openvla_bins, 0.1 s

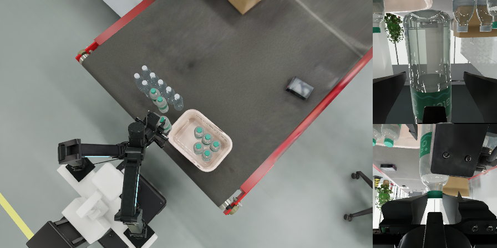R -114 -20 1133, 49 -56 67, -83 -55 14, 27. L -121 9 1253, 71 -67 23, -70 -70 14, 83. Camera 1488, 0 -23 -97

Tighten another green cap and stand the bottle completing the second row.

129 127 128 128 128 128 0 128 128 128 128 129 129 255
